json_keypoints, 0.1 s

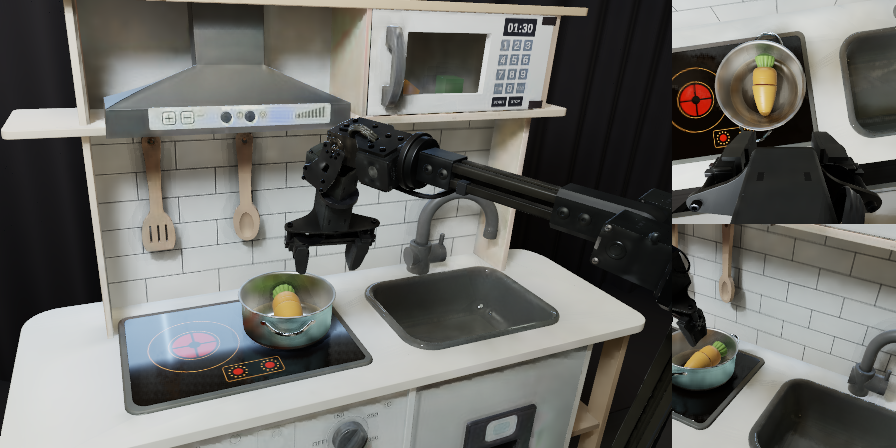R 308 81 133, 39 -8 -92, -21 -98 0, 48. Camera -192 330 396, 83 -43 -37, -44 -90 4
{"arm": {"points": [261.2, 90.8, 243.6, 315.2, 114.4, 133.6, 301.0, 48.3, 133.3]}}

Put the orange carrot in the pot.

{"done": true}
